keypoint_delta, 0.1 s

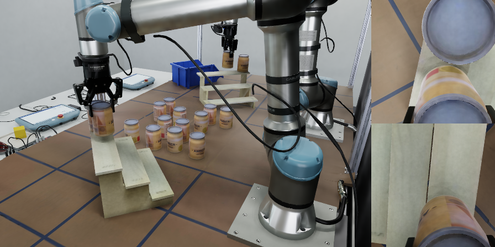R 243 323 1651, 0 100 0, -35 0 94, 65. L -254 333 820, 0 100 0, 83 0 55, 65. Camera 593, 0 41 91, 100 0 0

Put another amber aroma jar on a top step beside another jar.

R512514514486500537514501462 L491504496468500478534500522
